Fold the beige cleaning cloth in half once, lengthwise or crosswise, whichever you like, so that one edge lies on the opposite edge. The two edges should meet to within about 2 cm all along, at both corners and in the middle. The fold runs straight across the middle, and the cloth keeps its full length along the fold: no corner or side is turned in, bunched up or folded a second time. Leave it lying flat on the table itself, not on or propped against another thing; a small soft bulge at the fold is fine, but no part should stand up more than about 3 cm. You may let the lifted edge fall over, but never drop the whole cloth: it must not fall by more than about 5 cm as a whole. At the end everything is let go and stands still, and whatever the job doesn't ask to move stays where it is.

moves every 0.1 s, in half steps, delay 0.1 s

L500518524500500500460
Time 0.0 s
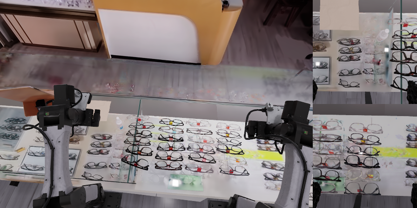C556 R607672337509588548599496489094 L433673345506589546600495499094

L497534550500500500460
L495550573500500500467
L496542566502498500487
L497538568506498502493
L499536572508498501500
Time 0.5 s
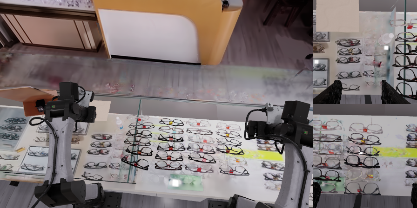C556 R607672337509588548599496489094 L432681354506590543600494499043

L497544582508500501500
L497538568
L497542568506498502500
L497540570508498503500
L497552578506498504500
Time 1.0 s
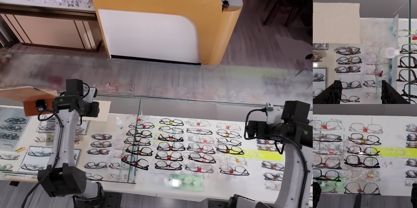C556 R607672337509588548599496489094 L431689365506589545600493499043

L498544564
L498546564
L496548566506498502500
L497558574506498502500
L498552560
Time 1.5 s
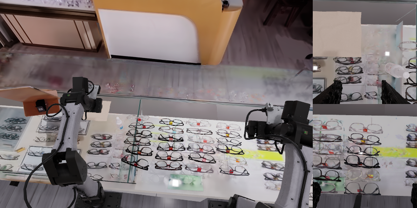C556 R607672337509588548599496489094 L431700377506589545600493499043

L500552560
L500552562506500504500
L499564570506500504500
L500556556
L500558554
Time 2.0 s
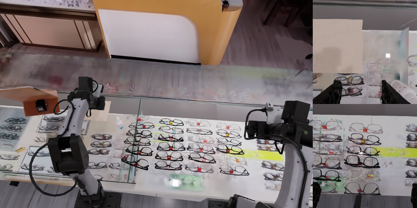C556 R607672337509588548599496489094 L430710386506589545600494499043

L500560554
L500572562
L501562548
L501564546
L501564546506498502500
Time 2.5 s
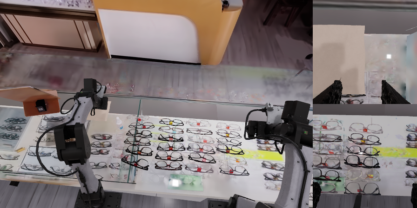C556 R607672337509588548599496489094 L430722394506589545600494499043

L501578550506498502500
L503570540
L504566532
L504556530
L504556528
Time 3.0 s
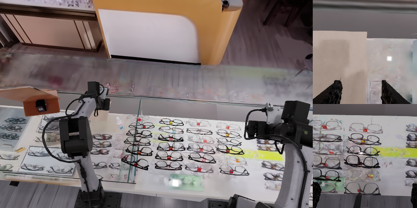C556 R607672337509588548599496489094 L430734400506589546600493500043

L503558522
L503552516
L503542516
L503536514
L505530510
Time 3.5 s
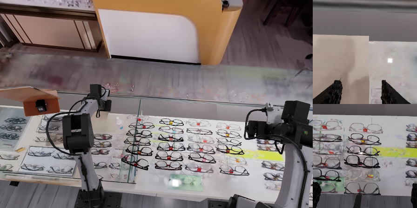C556 R607672337509588548599496489094 L429742403506588547600494499043

L504530506
L504532504
L504536502
L504540502
L504532500
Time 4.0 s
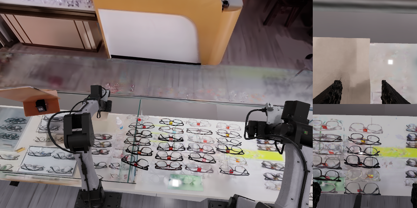C556 R607672337509588548599496489094 L429745404506588548600494499043

L504526502
L504520502
L504518502
L504520500
L504520500
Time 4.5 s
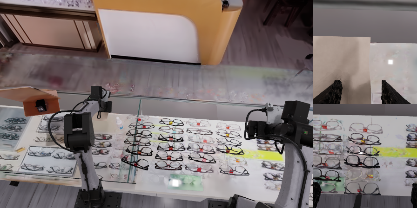C556 R607672337509588548599496489094 L429746405506588548600494499043

L504518498
L504512498
L504512498
L502510496
L502510496
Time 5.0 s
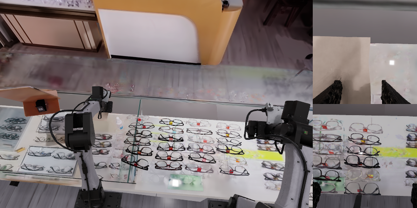C556 R607672337509588548599496489094 L430747405504588548600495500043

L504510496
L504510496
L502510496
L502510496
L502510496
L502510496
L502510496
L502510496
L502510496498500500460
L502510496498500500460
L503512490494500498479
L497510488494498500492
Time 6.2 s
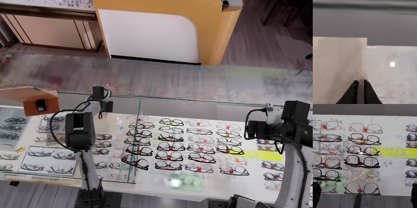C556 R607672337509588548599496489094 L430747406504587550600496500008

L497510488494500500492
L497510488494500500492
L493478488494500498492
L489446489494500498492
L473412490494500500492
L459380493
L438360500
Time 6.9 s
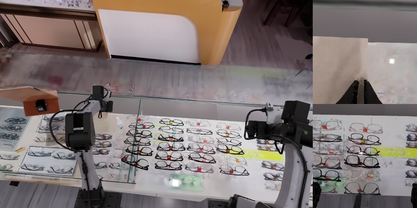C556 R607672337509588548599496489094 L430745405504589546600495500008

L412348504
L428370499506502500492
L427394495506504500492
L431416491504506498492
L440420496506508498492
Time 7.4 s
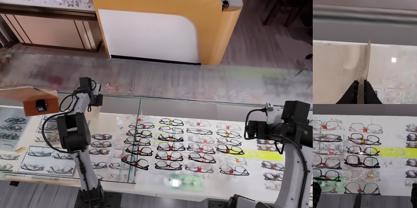C556 R607672337509588548599496489094 L417733406502590544600496503008

L424438501508506499492
L418466499504506500492
L442476496502508498492
L442486498502508498492
L433496494502506502492
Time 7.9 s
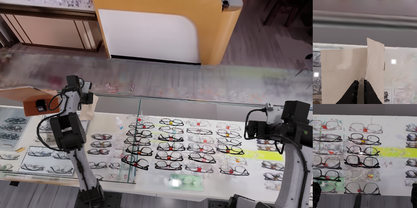C556 R607672337509588548599496489094 L405730408505588547600493502008

L421516493
L417528491
L421530491499500510492
L425542491497498512492
L439554490493498513492
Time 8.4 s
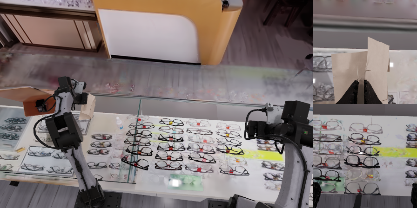C556 R607672337509588548599496489094 L397732408509586550600490500008

L457552493493500509492
L472520496498504506492
L476490500504504506492
L478482503508504505492
L476484504508502505492
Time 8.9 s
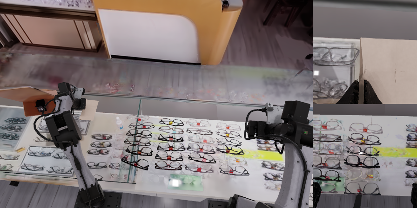C556 R607672337509588548599496489094 L392744407506589544600492501008

L476488504506502506492
L474488504506502506492
L474488504506502506493
L474486502506502504492
L476486500504500504492
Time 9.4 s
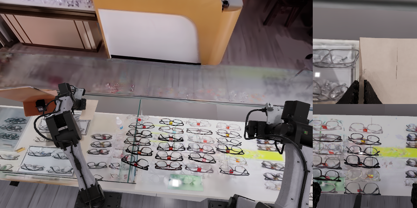C556 R607672337509588548599496489094 L391746407506589545600493500008

L476486498
L476486498
L476486498
L478486497
L482488497
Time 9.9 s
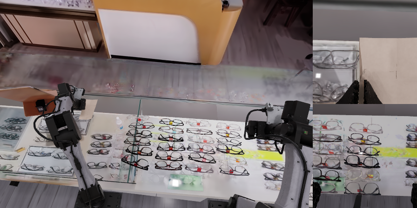C556 R607672337509588548599496489094 L390746407506589546600494500008

L492488501
L500488504
L504488506
L504488506
L504488506
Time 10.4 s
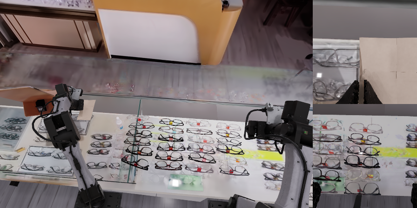C556 R607672337509588548599496489094 L388746406505589546600494501008

L504490504
L504490504
L502490504
L500490504
L498490502
L500492502
L500494500
L500494500
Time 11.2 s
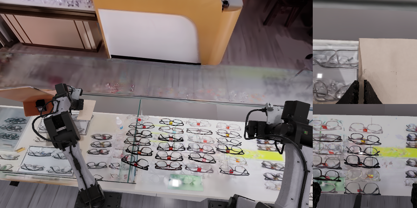C556 R607672337509588548599496489094 L388745407504588547600495501008

L500494500
L500496498
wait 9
L502496500502500500540
L502494500502500500540
L502480498502500500540
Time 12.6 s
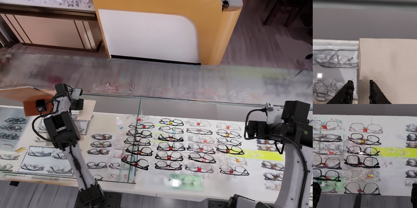C556 R607672337509588548599496489094 L388745407505588546600494501033

L500468494502500500540
L498428474502500500540
L499392458502500500522
L499374448504502500505
L496382440
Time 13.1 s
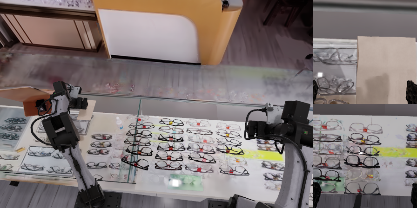C556 R607672337509588548599496489094 L388735404504588547600495501092

L498426444
L505466454494502494500
L510496469491504493500
L511508479493504492500
L507504487498504494500
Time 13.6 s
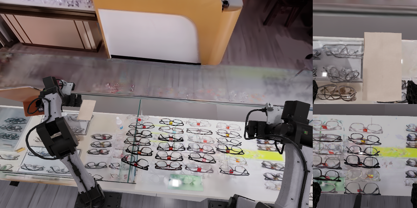C556 R607672337509588548599496489094 L387721397502588547600497501093

L505502492
L504500494
L504500494
L504500494
L504500494
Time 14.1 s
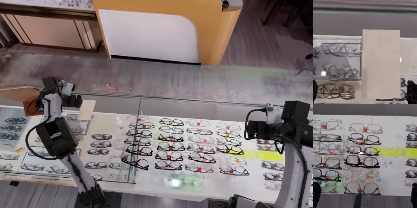C556 R607672337509588548599496489094 L387721397503588547600496500093

L504498498
L504496500
L502496500
hold
hold
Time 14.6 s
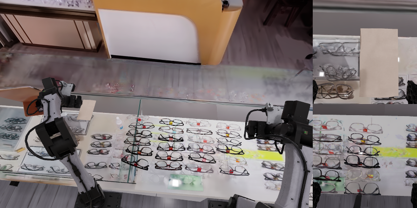C556 R607672337509588548599496489094 L388721396505588547600494500093

hold
hold
hold
hold
hold
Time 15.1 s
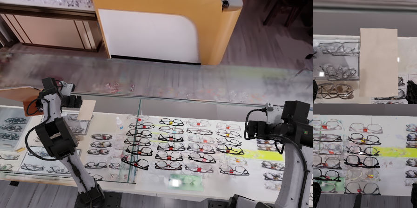C556 R607672337509588548599496489094 L388721396505588547600494500093

hold
hold
hold
hold
hold
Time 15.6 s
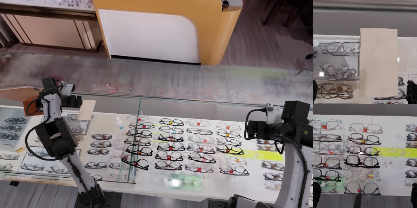C556 R607672337509588548599496489094 L388721396505588547600494500093

hold
hold
hold
hold
hold
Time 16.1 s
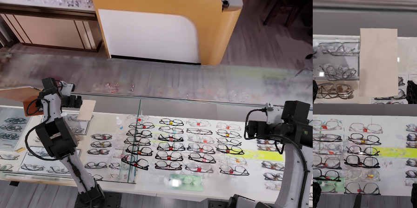C556 R607672337509588548599496489094 L388721396505588547600494500093

done
